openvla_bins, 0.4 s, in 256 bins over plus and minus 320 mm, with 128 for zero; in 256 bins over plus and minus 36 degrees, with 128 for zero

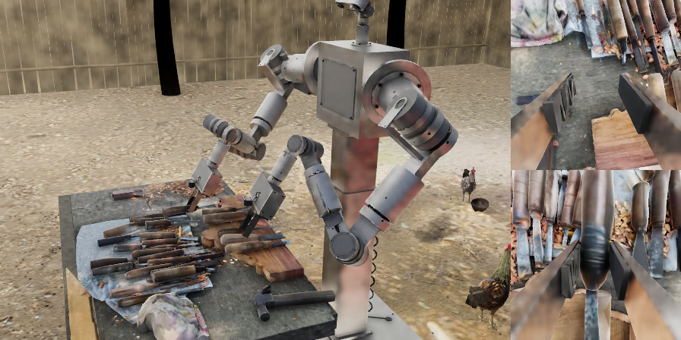R -233 132 1948, -47 87 15, -32 -33 89, 25. L -30 177 1621, -50 84 21, -18 -33 93, 41. Camera 908, 0 -94 -34

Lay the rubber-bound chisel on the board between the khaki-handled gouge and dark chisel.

149 115 125 128 128 128 0 128 128 128 128 128 128 106
